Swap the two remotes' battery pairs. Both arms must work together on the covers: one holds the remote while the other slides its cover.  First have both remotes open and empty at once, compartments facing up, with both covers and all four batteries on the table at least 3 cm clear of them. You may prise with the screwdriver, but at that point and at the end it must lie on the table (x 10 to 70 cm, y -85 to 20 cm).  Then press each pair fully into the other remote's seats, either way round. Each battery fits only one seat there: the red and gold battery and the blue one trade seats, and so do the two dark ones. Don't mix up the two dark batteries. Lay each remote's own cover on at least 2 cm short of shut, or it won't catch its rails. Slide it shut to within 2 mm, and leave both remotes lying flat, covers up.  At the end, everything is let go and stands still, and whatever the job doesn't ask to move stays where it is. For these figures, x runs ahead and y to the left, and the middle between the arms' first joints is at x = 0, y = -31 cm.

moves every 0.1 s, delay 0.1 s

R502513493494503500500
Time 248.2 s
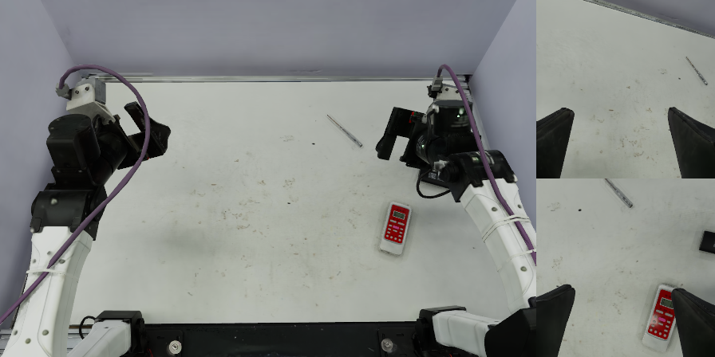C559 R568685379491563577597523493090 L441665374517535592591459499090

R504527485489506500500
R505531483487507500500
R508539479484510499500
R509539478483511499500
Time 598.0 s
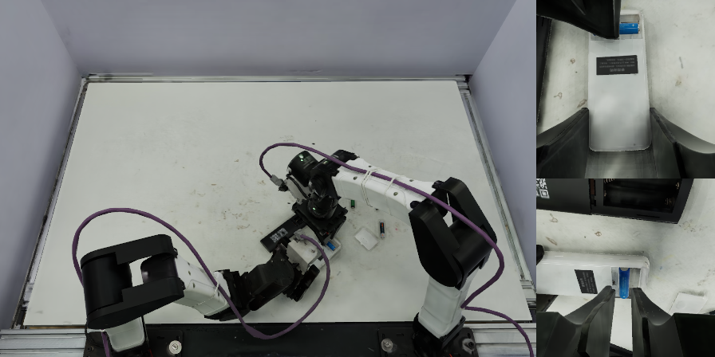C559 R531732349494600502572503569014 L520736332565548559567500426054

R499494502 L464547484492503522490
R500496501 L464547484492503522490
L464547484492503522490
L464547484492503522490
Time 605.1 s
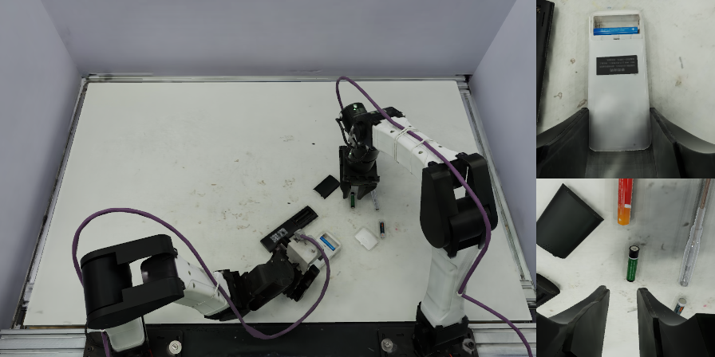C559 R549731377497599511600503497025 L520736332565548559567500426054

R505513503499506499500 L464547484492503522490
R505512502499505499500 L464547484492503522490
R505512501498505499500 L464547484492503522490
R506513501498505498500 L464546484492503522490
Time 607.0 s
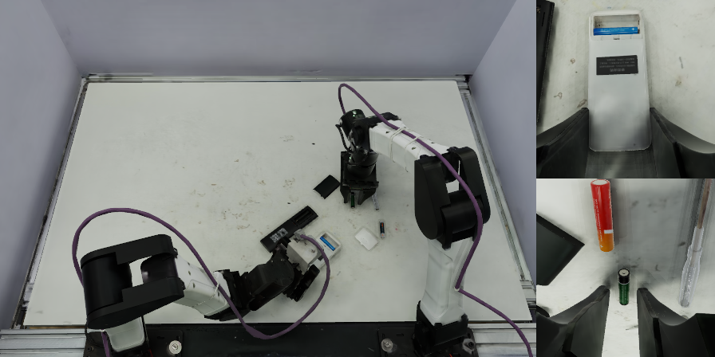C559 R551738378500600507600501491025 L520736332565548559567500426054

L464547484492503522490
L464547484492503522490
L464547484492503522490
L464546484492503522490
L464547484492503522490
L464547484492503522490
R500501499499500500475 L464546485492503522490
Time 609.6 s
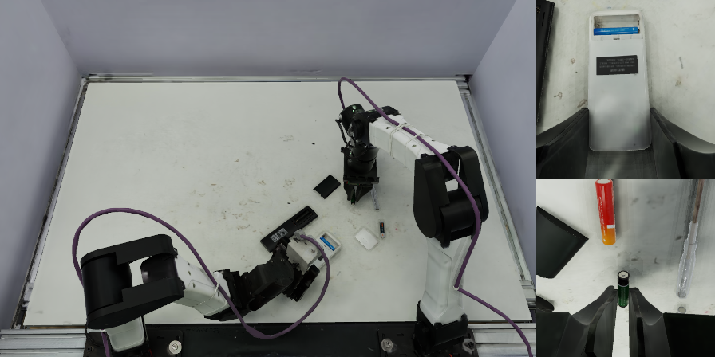C559 R551734378501600505600500492009 L520736332565548559567500426054

R483483472503477501492 L464547484492503522490
R478482468504473502492 L464547484492503522490
R476481470505472503492 L464546484492503522490
R477482473506472504492 L464547484492503522490
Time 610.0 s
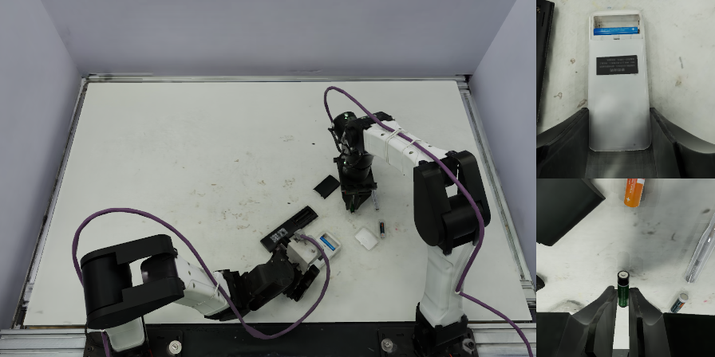C559 R547733369501600502599499513009 L520736332565548559567500426054

R477485475506472504492 L464547484492503522490
R477486474505472504492 L464547484492503522490
R476486474505471504492 L464547484492503522490
R476487474505472505492 L464547484492503522490
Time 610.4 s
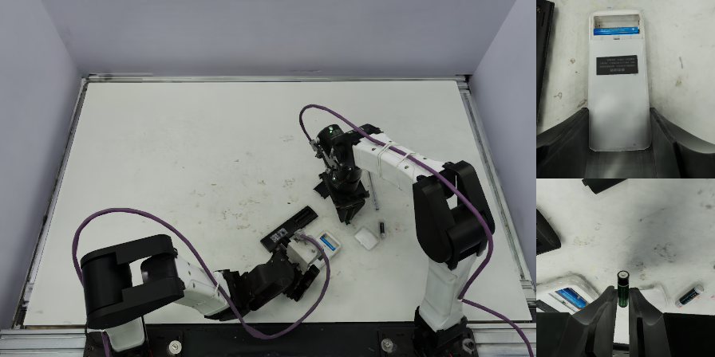C559 R542732361500600503592499538009 L520736332565548559567500426054

R482487481505479505492 L464547484492503522490
R484488483505481505492 L464547484492503522490
R485488486505483505492 L464546484492503522490
R485489484504483505492 L464546485492503522490
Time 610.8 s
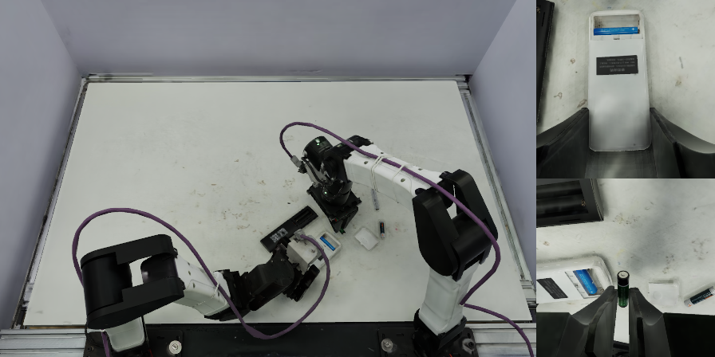C559 R538732355499600503583499555009 L520736332565548559567500426054

R485489486504486505492 L464547484492503522490
R488492490504489505492 L464547484492503522490
R491496493504492505492 L464547484492503522490
R492498494504493505492 L464547484492503522490
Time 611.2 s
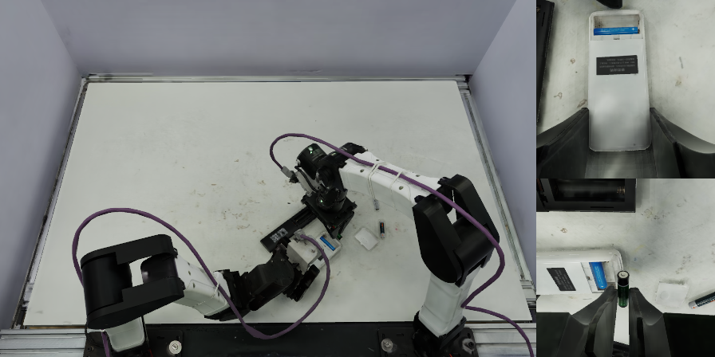C559 R536732352498600503577500564009 L520736332565548559567500426054

R491499494504494505492 L464546484492503522490
R489498494504494505492 L464547485492503522490
R489498495504494505492 L464547485492503522490
R490495496504495505492 L464547484492503522490
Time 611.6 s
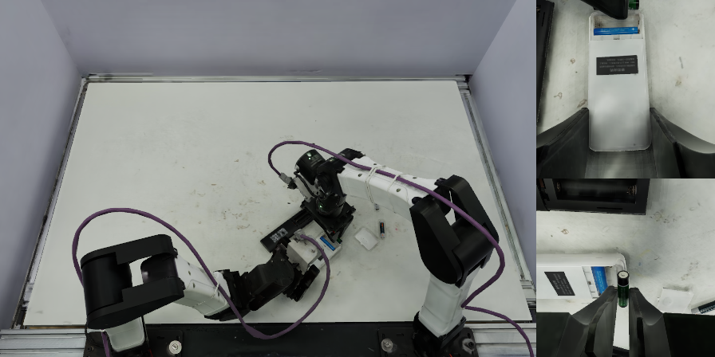C559 R536734351498600503575499566009 L520736332565548559567500426054

R491494497503496505492 L465547484492503522490
R492492497503497505492 L464547484492503522490
R493492497503497505492 L464546484492503522490
R493492497503497504492 L464546484492503522490
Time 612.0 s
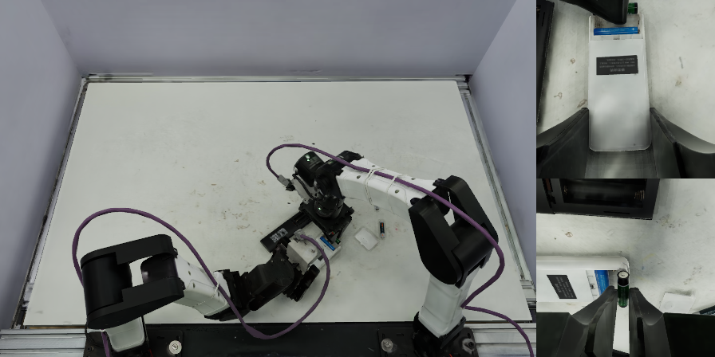C559 R535735351497600504574500568009 L520736332565548559567500426054

R493492497503497504492 L464547484492503522490
R493492497503498504492 L464547484492503522490
R495494498502499503492 L464547484492503522490
R498497500 L464547484492503522490
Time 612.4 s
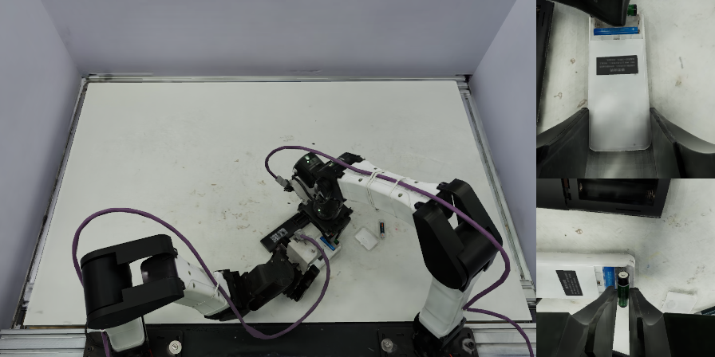C559 R534733350494600506572500569009 L520736332565548559567500426054

L464547484492503522490
L464547484492503522490
L464547484492503522490
L464547485492503522490
L464547484492503522490
L464546484492503522490
L464547484492503522490
L464547484492503522490
R501504499499500499492 L464546485492503522490
R502507498498500498492 L464547484492503522490
R502510498497500498492 L464547484492503522490
R503512497496500497492 L464547484492503522490
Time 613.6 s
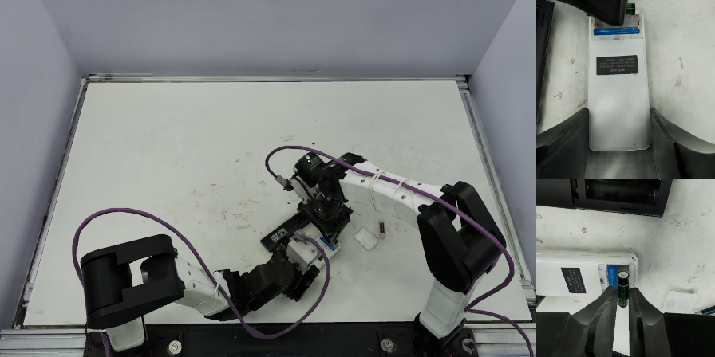C559 R533733350493600506572501569009 L520736332565548559567500426054

R503511497497500497492 L464547484492503522490
R502507498498500498492 L464547484492503522490
R501504499 L464546484492503522490
R501503499 L464547484492503522490
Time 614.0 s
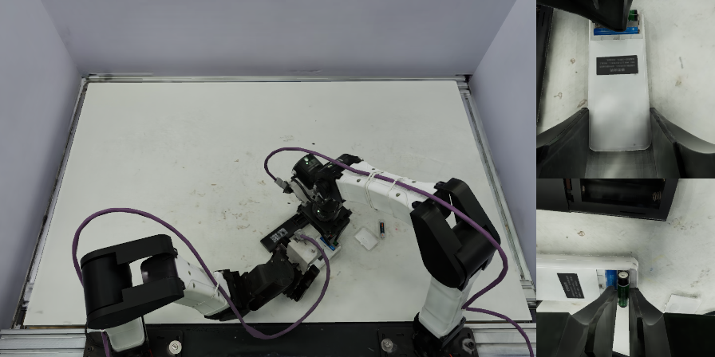C559 R534735349495600504572501569009 L520736332565548559567500426054

R502503499 L464546484492503522490
R502503499 L464546484492503522490
R501503499 L464547484492503522490
R501503499 L464547484492503522490
R501502499 L464547484492503522490
R501502499 L464547484492503522490
R501502499 L464547484492503522490
R501502499 L464547484492503522490
R501502499 L464546484492503522490
R501502499 L464547484492503522490
R501501499 L464547484492503522490
R501500498 L464547484492503522490
L464547484492503522490
L464546484492503522490
L464547484492503522490
L464546484492503522490
L464547484492503522490
L464547484492503522490
L464547484492503522490
L464547484492503522490
L464547484492503522490
L464547484492503522490
R500499500 L464546484492503522490
R501498499 L464547484492503522490
R501498499 L464547484492503522490
R501498499 L464547484492503522490
R501499499 L464547484492503522490
L464547484492503522490
L464547484492503522490
L464546484492503522490
L464547484492503522490
L464546484492503522490
L464546484492503522490
L464547484492503522490
L464547484492503522490
L464547484492503522490
L464547484492503522490
L464546484492503522490
R501499499500500500514 L464547484492503522490
R500499500500500500505 L464546485492503522490
L464546484492503522490
R497497504502500502495 L464547484492503522490
R495497506502500502500 L464547484492503522490
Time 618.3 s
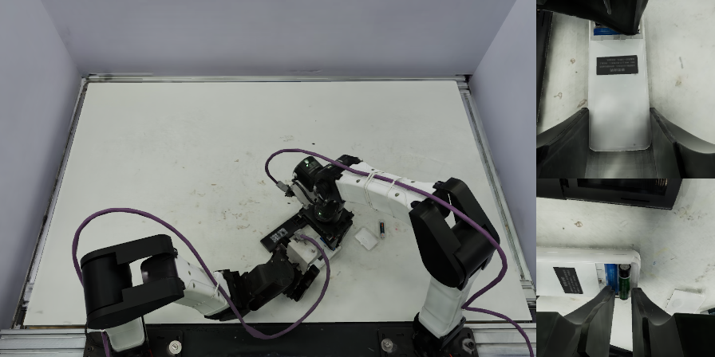C559 R535735347497600501572501569014 L520736332565548559567500426054

R495498506502500502500 L464547484492503522490
R496498506502500502500 L464547484492503522490
R496497506 L464546484492503522490
R496497506 L464547484492503522490
R496497505 L464546484492503522490
R496498505 L464547484492503522490
R497498504 L464547484492503522490
R498499503 L464547484492503522490
R499499502 L464546485492503522490
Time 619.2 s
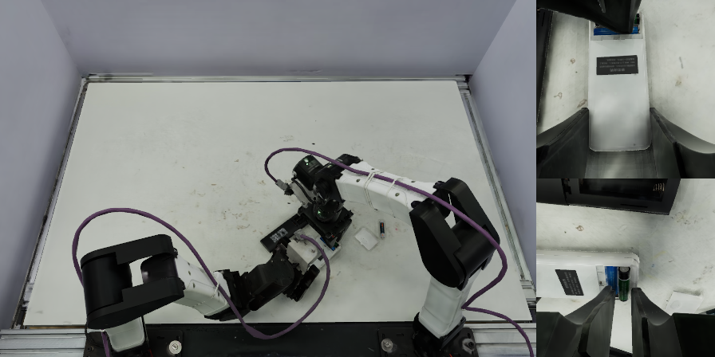C559 R534735348496600503572501569014 L520736332565548559567500426054

L464547484492503522490
L464547484492503522490
L464547484492503522490
L464546484492503522490
R500496499 L464547484492503522490
R500491499 L464547484492503522490
R497487503500501500500 L464547484492503522490
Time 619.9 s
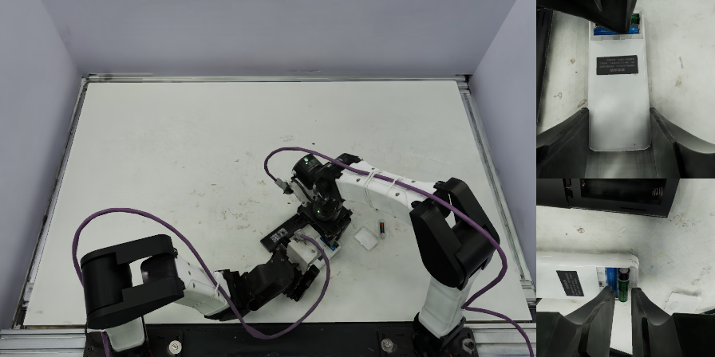C559 R534734349495600504572501570014 L520736332565548559567500426054

R496484505500502501500 L464546484492503522490
R498488503 L464546485492503522490
R501494498 L464547484492503522490
R504499494498502498500 L464546484492503522490
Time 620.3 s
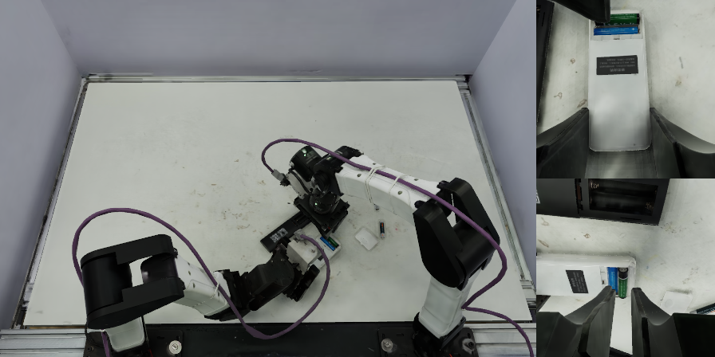C559 R531730352493600506572501570014 L520736332565548559567500426054

R504500494498502498500 L464547484492503522490
R503500495 L464547484492503522490
R504500496 L464546484492503522490
R503500496 L464546484492503522490
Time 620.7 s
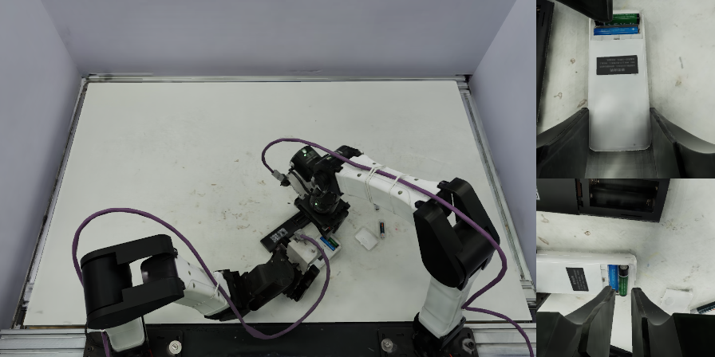C559 R532730351494600505572501570014 L520736332565548559567500426054

R503500497 L464547484492503522490
R501500498 L464547484492503522490
L464547484492503522490
L464547484492503522490
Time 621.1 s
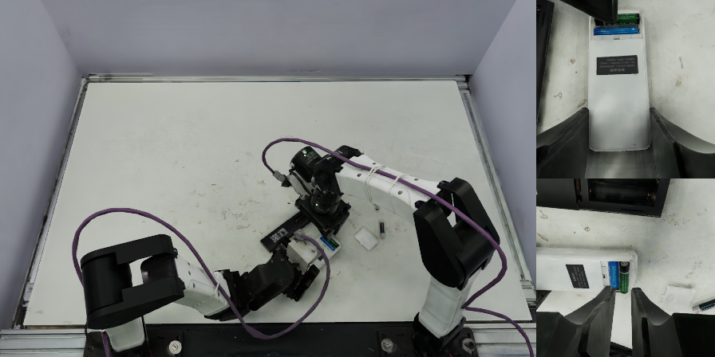C559 R532730351495600504573501569014 L520736332565548559567500426054

L464547484492503522490
R500500500500500500486 L464547484492503522490
R500500500500499500486 L464547484492503522490
R500500500500499500493 L464547484492503522490
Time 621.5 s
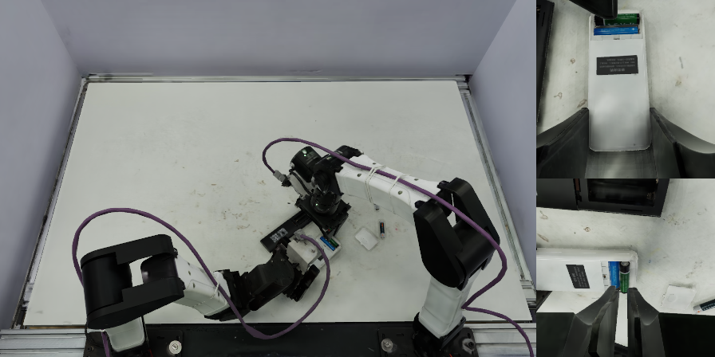C559 R532730350495600504573501568000 L520736332565548559567500426054

L464546484492503522490
L464547484492503522490
L464547484492503522490
L464546484492503522490
L464547484492503522490
L464546484492503522490
L464547484492503522490
L464547484492503522490
L464547484492503522490
L464547484492503522490
L464546484492503522490
R502506499498500499500 L464546484492503522490
R503512498496500497500 L464547484492503522490
R503515497495500497500 L464547484492503522490
R503517495495500496500 L464547484492503522490
R503521496495500496500 L464547484492503522490
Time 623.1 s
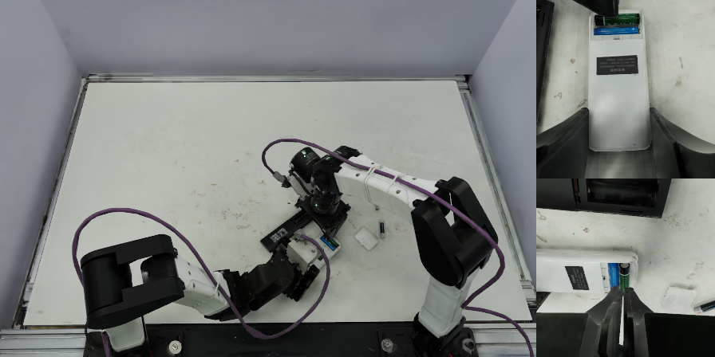C559 R533732350496600503573501568000 L520736332565548559567500426054

R502523497496500497500 L464547484492503522490
R503525497496500497500 L464547484492503522490
R502525497497500498500 L464547484492503522490
R503524497497500498500 L464547484492503522490
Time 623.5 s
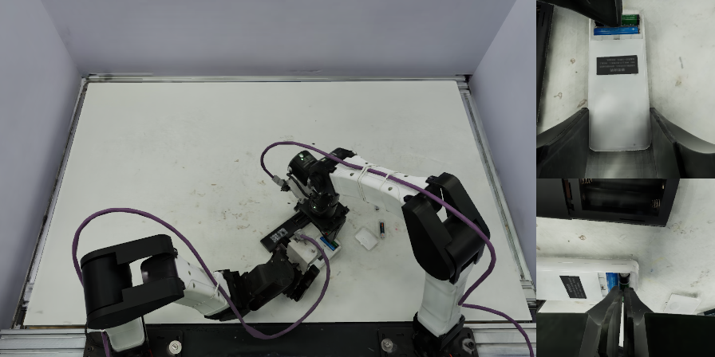C559 R533735350498600500573502568000 L520736332565548559567500426054

R503525496497500498500 L464547484492503522490
R503525496497500497500 L464547484492503522490
R503528496497500497500 L464547484492503522490
R503530496496500497500 L464547484492503522490
R503530496496500497500 L464547484492503522490
R503530496496500497500 L464546484492503522490
R503530495496500497500 L464547484492503522490
R503530496496500497500 L464547484492503522490
R503530496496500497500 L464547484492503522490
R503530496496500497500 L464547484492503522490
R503530496496500497500 L464547484492503522490
R503530496496500497500 L464547484492503522490
R503530496496500497500 L464547484492503522490
R503530496496500497500 L464546484492503522490
R503514497498500498500 L464547484492503522490
R502498498499500499500 L464547484492503522490
R502492498 L464547484492503522490
R502486497 L464547484492503522490
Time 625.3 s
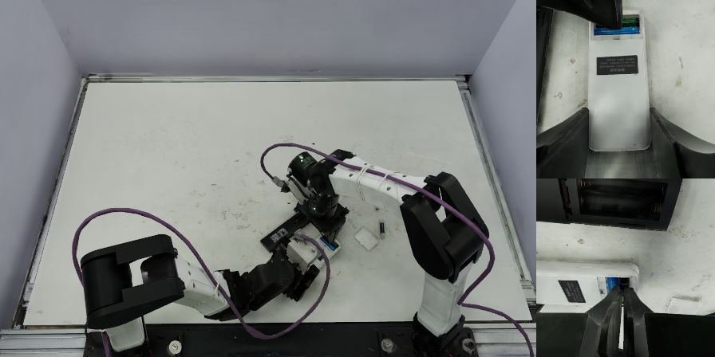C559 R533736350498600500573502568000 L520736332565548559567500426054

R501480499 L464547484492503522490
R500474500 L464547484492503522490
R503479501502508500522 L464546485492503522490
R508486501503516500522 L464547484492503522490
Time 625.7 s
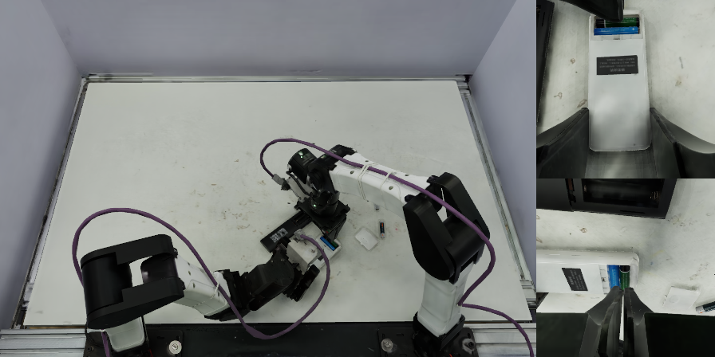C559 R533732350499600499573502568001 L520736332565548559567500426054

R512493500503523499540 L464547484492503522490
R515498501504529498523 L464547484492503522490
R518502500504531497535 L464547484492503522490
R518504500504532497521 L464546484492503522490
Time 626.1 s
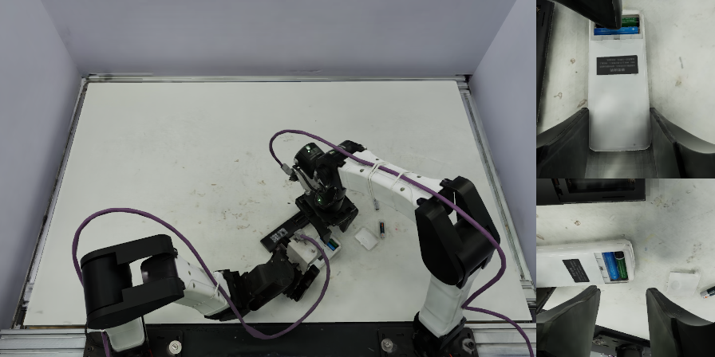C559 R535729350498600501583501555045 L520736332565548559567500426054

R516503503506532498514 L464547484492503522490
R516503505507533498500 L464547484492503522490
R515503505507533498500 L464547484492503522490
R515503505507533498500 L464547484492503522490
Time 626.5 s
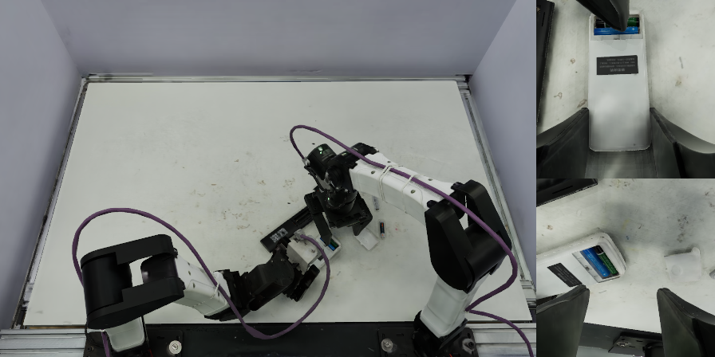C559 R540729349501600505596498527062 L520736332565548559567500426054

R515504506507532499500 L464546484492503522490
R516504505508532499500 L464547484492503522490
R516504506508533499500 L464547484492503522490
R516504506508533499500 L464547484492503522490
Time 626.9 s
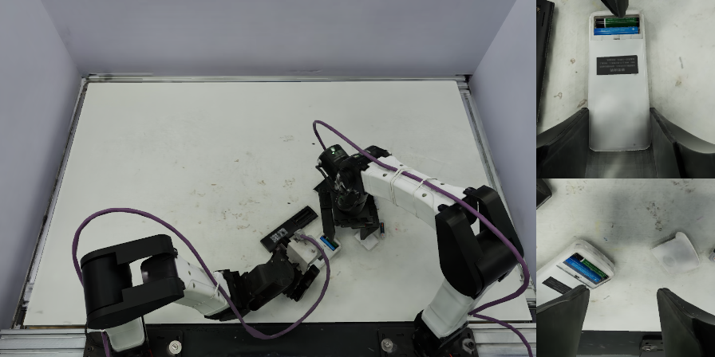C559 R543730349503600508600497504062 L520736332565548559567500426054

R515504507508533499500 L464547484492503522490
R516505507508533499500 L464547484492503522490
R516505507508533498500 L464547484492503522490
R517504507509533499500 L464547484492503522490
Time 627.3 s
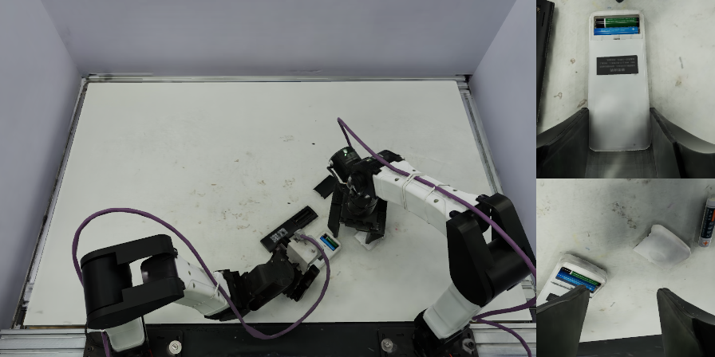C559 R547730350506599512596498473062 L520736332565548559567500426054

R517504507509533499500 L464546485492503522490
R518504506509533499500 L464547485492503522490
R517504507509533499500 L464547484492503522490
R517506507509532499500 L464547484492503522490
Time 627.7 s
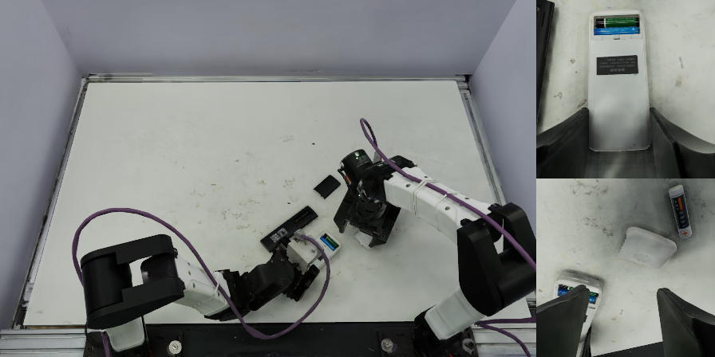C559 R550730350508598515587500451062 L520736332565548559567500426054

R514506506507525498500 L464547484492503522490
R512508506506519498500 L464546484492503522490
R510509507505515498500 L464547484492503522490
R511512505504514498500 L464547484492503522490
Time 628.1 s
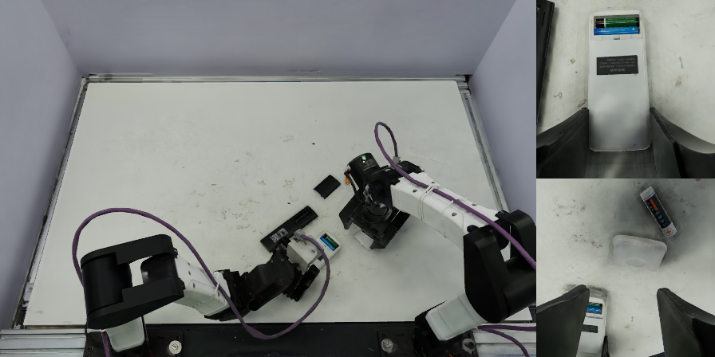C559 R552731350511598518575503434062 L520736332565548559567500426054

R512512505504513498500 L464547485492503522490
R511512505504512497500 L464547484492503522490
R510509505504509497500 L464546484492503522490
R508506505504507497500 L464547484492503522490
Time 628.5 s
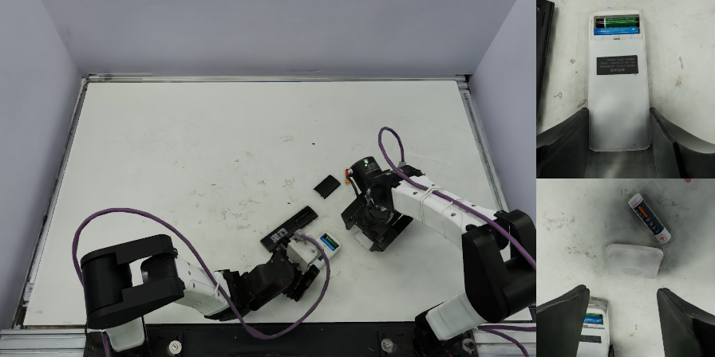C559 R554734351512598518569505428062 L520736332565548559567500426054

R508505504503506497500 L464547484492503522490
R508504503503505497500 L464546485492503522490
R508504503502505497500 L464546484492503522490
R508504502502505497500 L464547484492503522490
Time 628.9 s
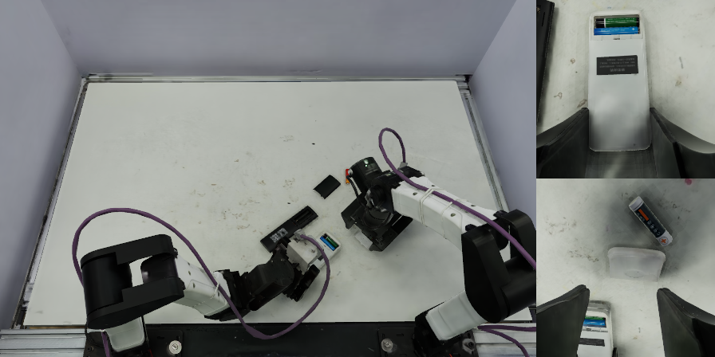C559 R554734351513597519568505427062 L520736332565548559567500426054

R507503502502504497500 L464547484492503522490
R505502502501503498500 L464547484492503522490
R503501501 L464547484492503522490
L464547484492503522490
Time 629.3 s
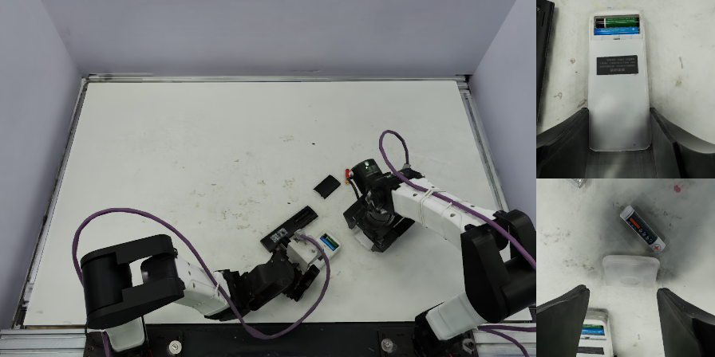C559 R555735352516597520566505425062 L520736332565548559567500426054

L464547484492503522490
L464546484492503522490
L464547484492503522490
R500503498498499500500 L464547484492503522490
R500506497497499499500 L464547484492503522490
R501509496496499499500 L464546484492503522490
R501510495495499498500 L464547484492503522490
R502513494494499498500 L464547484492503522490
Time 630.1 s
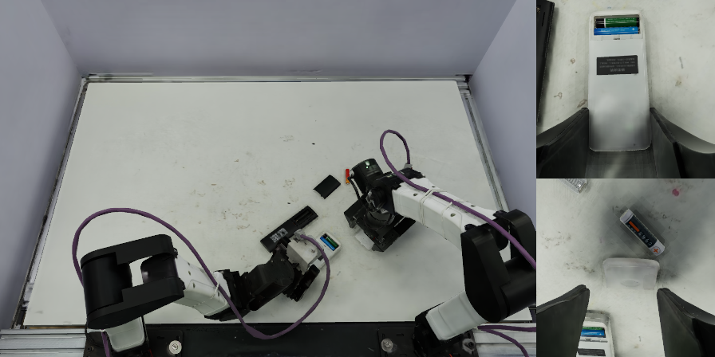C559 R556735352516597519565504424062 L520736332565548559567500426054

R502514494494499498500 L464547484492503522490
R501511495495499498500 L464547484492503522490
R501508496496499499500 L464547484492503522490
R501506497497499499500 L464546484492503522490
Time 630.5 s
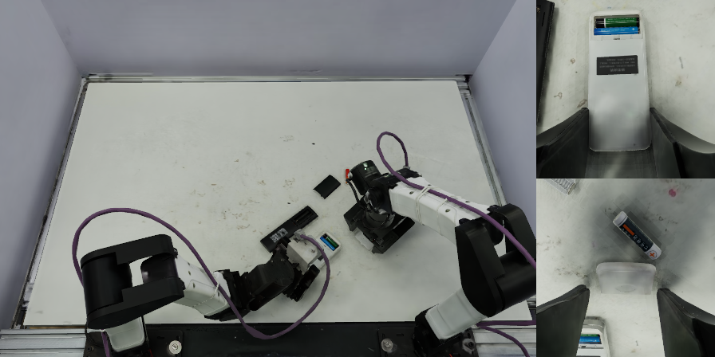C559 R556737351517597517565501424062 L520736332565548559567500426054

R500505497497499499500 L464547484492503522490
R500505497497499499500 L464547484492503522490
R500505497497499499500 L464547484492503522490
R500504497 L464547484492503522490
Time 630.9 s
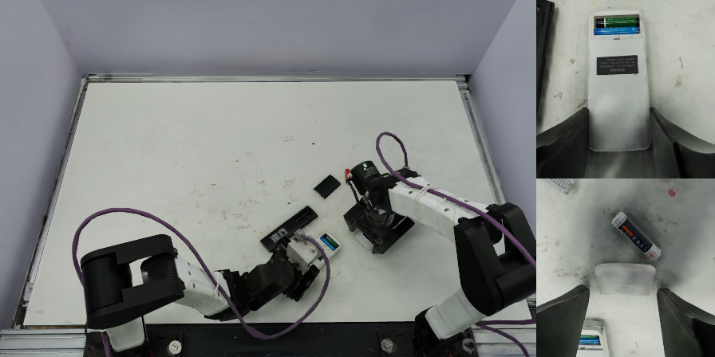C559 R556738351518597516565500424062 L520736332565548559567500426054

R500502498 L464547484492503522490
L464546484492503522490
R500501499 L464547484492503522490
R500501499499499500475 L464547484492503522490
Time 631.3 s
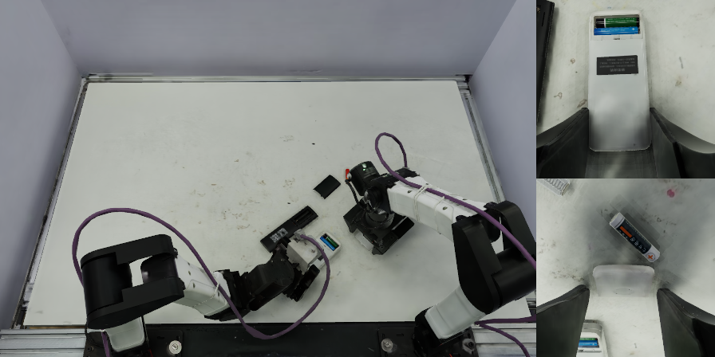C559 R556738350518597515565500424062 L520736332565548559567500426054

R500501499499499500475 L464546484492503522490
R499501499499499500482 L464547484492503522490
R499501499499500500489 L464547484492503522490
R499501499499500500489 L464547484492503522490
